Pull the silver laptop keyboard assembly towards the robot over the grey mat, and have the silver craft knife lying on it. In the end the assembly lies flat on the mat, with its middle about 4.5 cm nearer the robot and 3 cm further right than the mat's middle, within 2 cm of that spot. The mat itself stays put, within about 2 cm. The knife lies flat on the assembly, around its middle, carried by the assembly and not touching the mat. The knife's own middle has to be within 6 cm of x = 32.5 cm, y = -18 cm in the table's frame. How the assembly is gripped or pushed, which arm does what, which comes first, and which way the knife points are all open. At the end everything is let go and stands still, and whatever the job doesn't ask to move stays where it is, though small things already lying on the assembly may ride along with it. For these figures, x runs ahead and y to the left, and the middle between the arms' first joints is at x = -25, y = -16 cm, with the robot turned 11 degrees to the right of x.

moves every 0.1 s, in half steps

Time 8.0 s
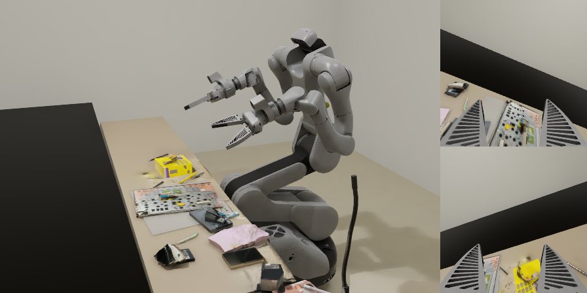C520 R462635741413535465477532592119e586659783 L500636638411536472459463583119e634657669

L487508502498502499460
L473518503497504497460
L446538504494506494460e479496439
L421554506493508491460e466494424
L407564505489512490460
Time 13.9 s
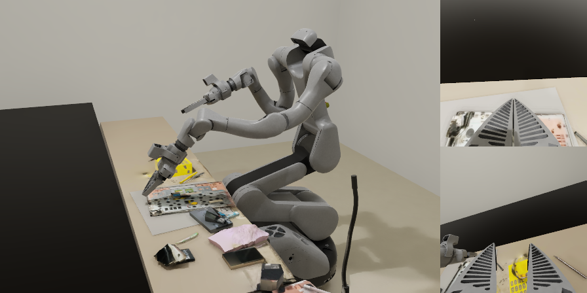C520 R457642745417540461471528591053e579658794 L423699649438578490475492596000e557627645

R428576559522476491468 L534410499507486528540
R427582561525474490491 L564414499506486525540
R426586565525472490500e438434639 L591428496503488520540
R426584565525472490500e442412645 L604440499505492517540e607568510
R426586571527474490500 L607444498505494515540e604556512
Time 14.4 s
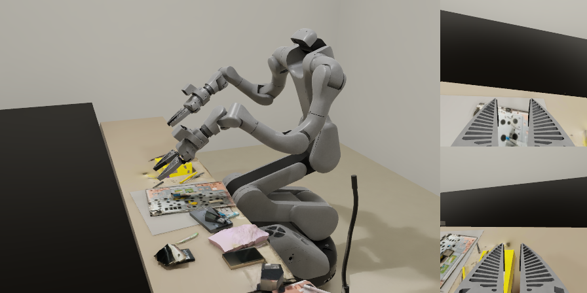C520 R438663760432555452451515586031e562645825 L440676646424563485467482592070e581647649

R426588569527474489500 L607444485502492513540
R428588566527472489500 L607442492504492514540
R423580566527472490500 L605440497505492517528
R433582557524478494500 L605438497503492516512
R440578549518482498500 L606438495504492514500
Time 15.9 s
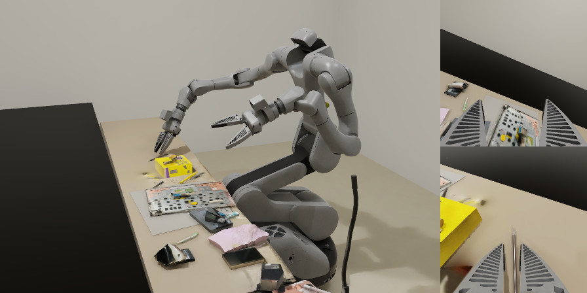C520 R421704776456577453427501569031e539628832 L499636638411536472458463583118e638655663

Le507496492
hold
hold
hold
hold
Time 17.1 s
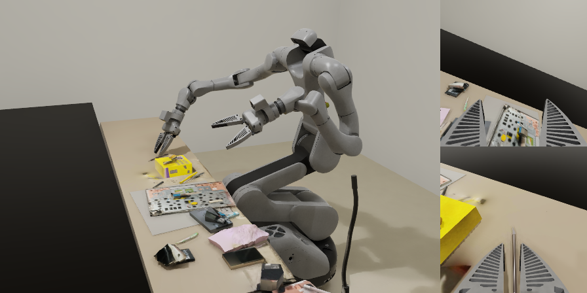C520 R421705776457577453427501568031e538628832 L500636638411536472458463583118e639654662

R496504501
R497506501
R496504501
R496504499499498502500
R496504499
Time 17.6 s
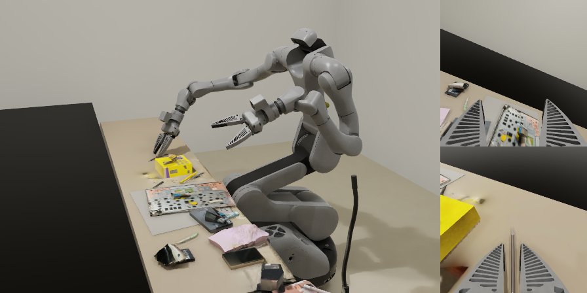C520 R420706776457576452426500567031e538629831 L500636638411536472458463583118e639654662

R497506501
R500506500
R500506500
R500508500
R499508502
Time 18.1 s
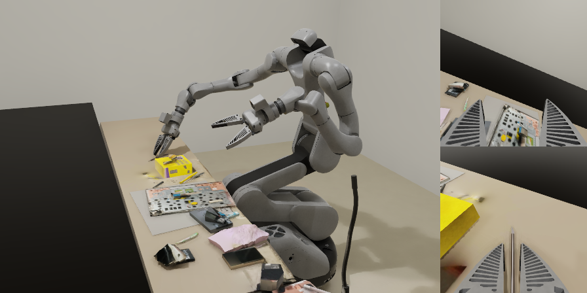C520 R420708776457576452426500567031e538630830 L500636638411536472458463583118e639654662

R499506502
R500504500
R502506501
R501506503
R503506503
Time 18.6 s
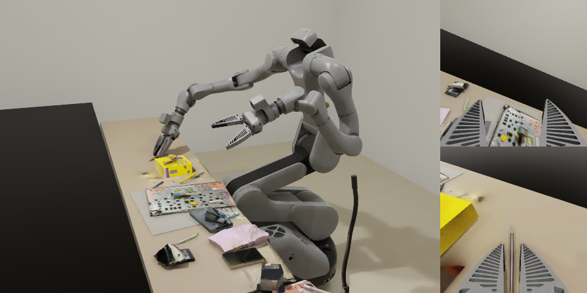C520 R420709776456576452426500567031e538630830 L500636638411536472458463583118e639654662

R504506501
R505508504
R503506503
R503506503
R503506503
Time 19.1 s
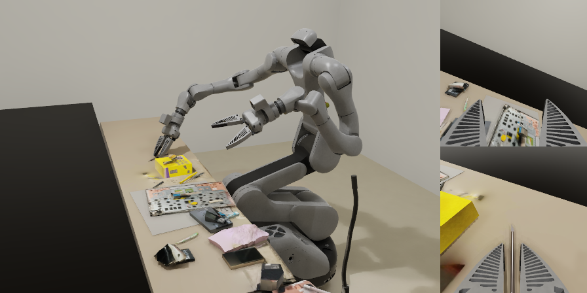C520 R420710776457576452426500567031e539630830 L500636638411536472458463583118e639654662

R503506503
R502506505
R502506505
R503506503
R500500500
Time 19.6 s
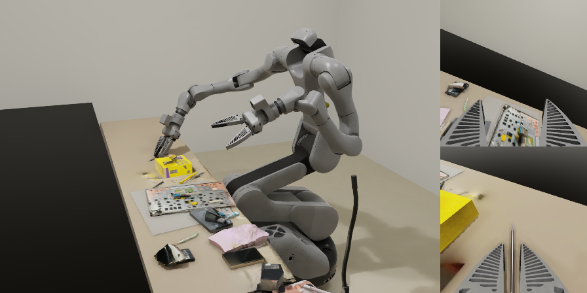C520 R420710776457576452426500567031e539630830 L500636638411536472458463583118e639654662

hold
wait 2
R502502501500500500469
R502502501500500500469
R501502503500500500489
R499500502500500500494
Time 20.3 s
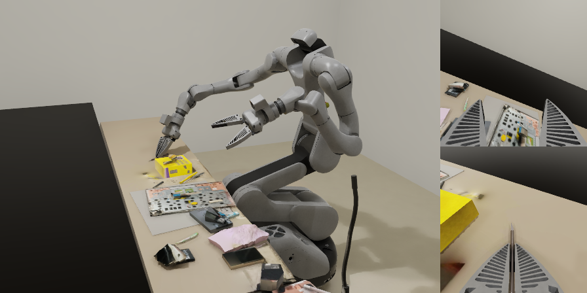C520 R421710776457576452426500567006e539630831 L500636638411536472458463583118e639654662

R500500500500500500494
R500500500500500500494
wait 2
R500484500
R500468500
R504428489
R510400478
R519392460
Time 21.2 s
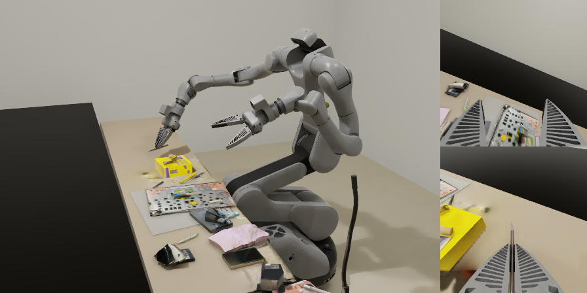C520 R421694773456576451426500567006e538626833 L500636638411536472458463583118e639654662

R526396446
R537424415501496498494
R541448391
R546472376
R548488371
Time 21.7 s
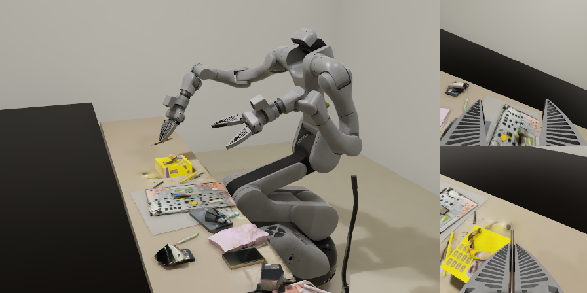C520 R431680750457577452425500567006e533628827 L500636638411536472458463583118e639654662

R550496365498496499494
R551492363e473540427
R549490362e473534420
R541486372499496502494
R545488367
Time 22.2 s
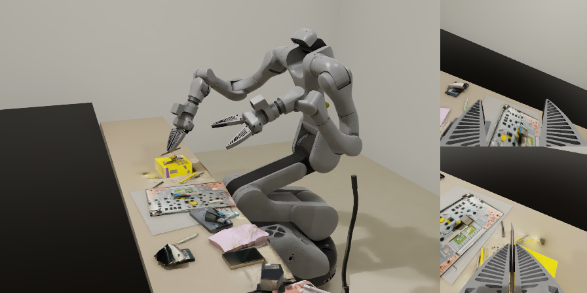C520 R444681717459577451424500565006e527638808 L500636638411536472458463583118e639654662

R542486371
R541490372
R542494371e487512412
R545502367498496499494e491506418
R538502371
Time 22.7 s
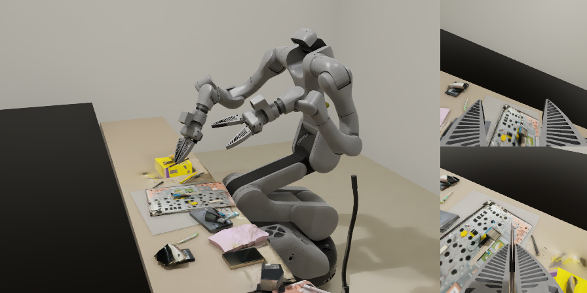C520 R455683686459577451423500564006e525642787 L500636638411536472458463583118e639654662

R541514372
R541526374
R539538378e503496437
R536546381e504492442
R519546405
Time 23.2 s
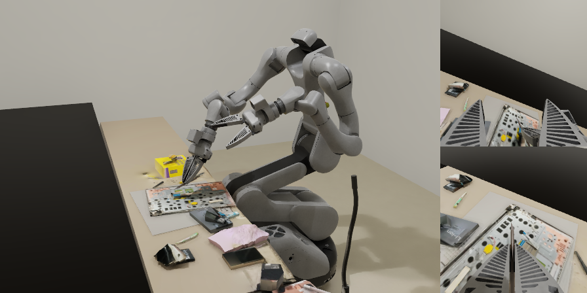C520 R465694656459577451423500564006e527643769 L500636638411536472458463583118e639654662

R523552417
R514552454
R504548482
R500536500
R504526506
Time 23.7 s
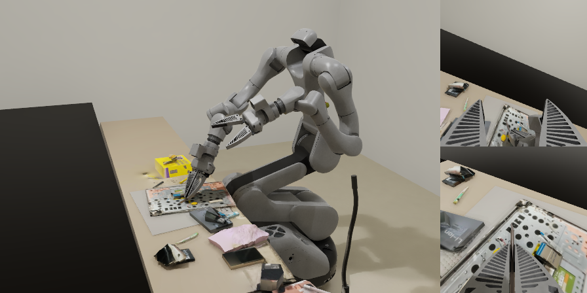C520 R467706648459576450423500564006e530644765 L500636638411536472458463583118e639654662

R505516504
R505512504
R503506503
hold
hold
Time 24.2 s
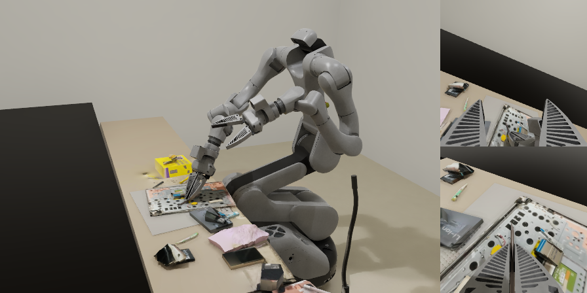C520 R468708649459577450423500564006e531644766 L500636638411536472458463583118e639654662

hold
R501500498500498500515
R501500498500498500515
R500498500500500500512
hold
hold
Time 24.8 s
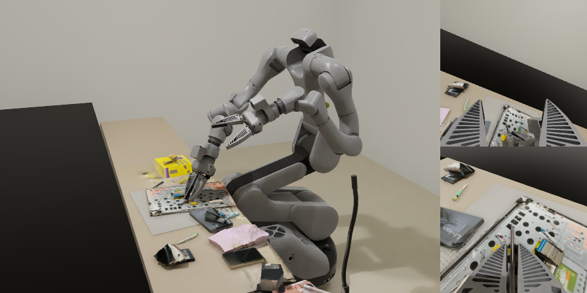C520 R468708649459577450423500563019e531644766 L500636638411536472458463583118e639654662

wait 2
R500490500
R500480500
R499458502
R499438502
R499422527494498506540
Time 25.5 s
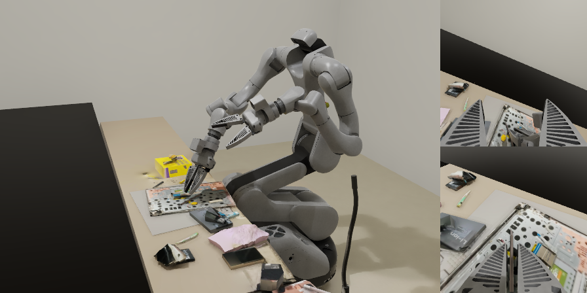C520 R468697650459576449423501564028e530643767 L500636638411536472458463583118e639654662

R498414552488498510540
R498428582487500512534
R499436593487500512517
R501452585490500511508
R502460571490500509500
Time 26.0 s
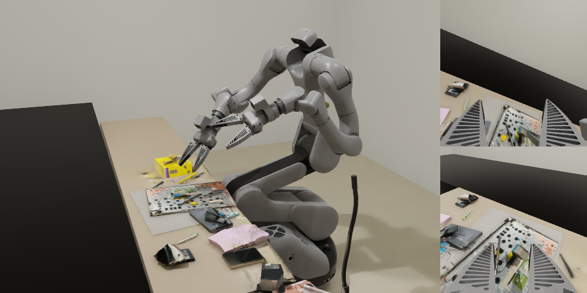C520 R467678668451564440423500563071e531647788 L500636638411536472458463583119e639654662

R502474547492498506500
R502488530
R498496516e510504512
R501498504e511506500
R504504499
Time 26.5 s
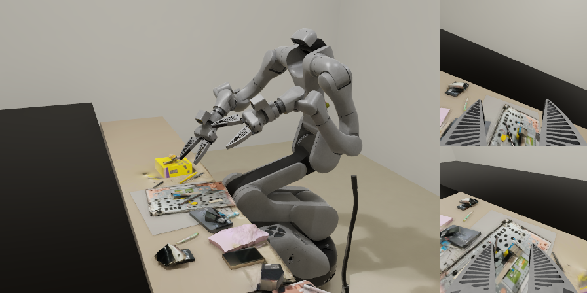C520 R467675673451561438422501563071e533647795 L500636638411536472458463583119e639654662

hold
hold
hold
hold
hold
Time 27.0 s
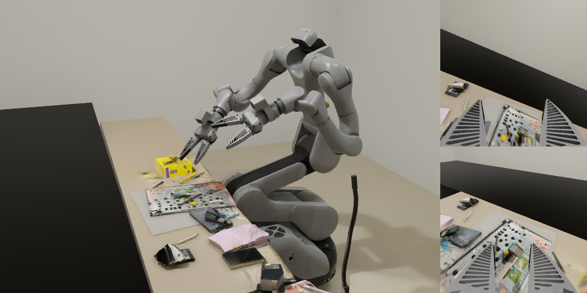C520 R467675673451562438422500563071e534647795 L500636638411536472458463583119e639654662

hold
hold
hold
hold
hold
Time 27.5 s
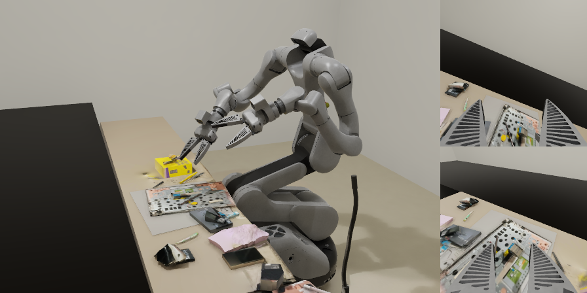C520 R467675673451562438422500563071e534647795 L500636638411536472458463583119e639654662

hold
hold
hold
hold
hold
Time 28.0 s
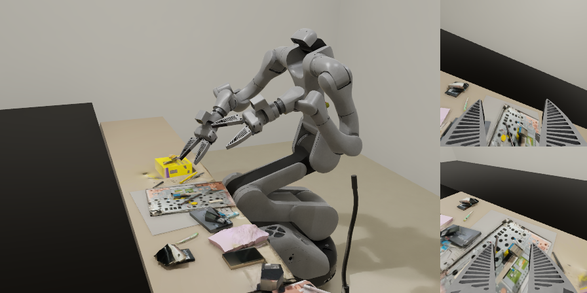C520 R467675673451562438422500563071e534647795 L500636638411536472458463583119e639654662

done
